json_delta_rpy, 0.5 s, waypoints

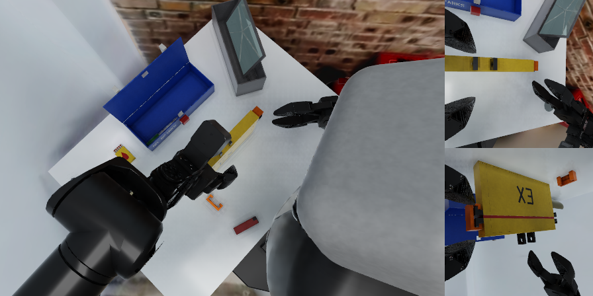R 233 -163 135, 66 74 -10, 16 -1 99, 53. L 257 27 215, -3 -55 -84, -100 2 3, 66. Camera 183 100 854, 13 -14 -98, -72 -69 0

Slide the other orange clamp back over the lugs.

{"right": {"position": {"x": -3.9, "y": 25.4, "z": 23.6}, "rotation": {"roll": 1.2, "pitch": 10.3, "yaw": 4.0}, "grip": 0.57}, "left": {"position": {"x": -53.1, "y": 45.1, "z": -2.6}, "rotation": {"roll": -6.2, "pitch": 1.6, "yaw": -0.8}, "grip": 0.73}}
